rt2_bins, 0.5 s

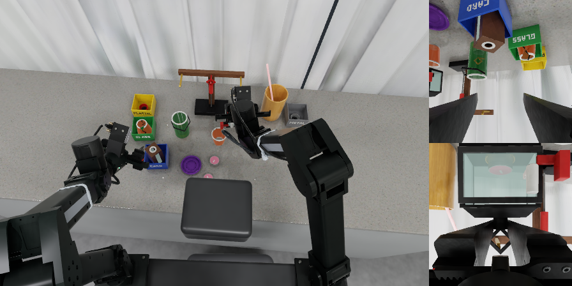R 511 -61 159, 88 5 -48, -7 100 -2, 20. L 337 264 183, 74 -23 -63, 30 95 0, 55. Camera -17 17 920, 45 1 -89, 2 -100 0

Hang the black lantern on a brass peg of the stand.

0 129 128 128 129 128 128 229 128 128 128 128 128 128 87
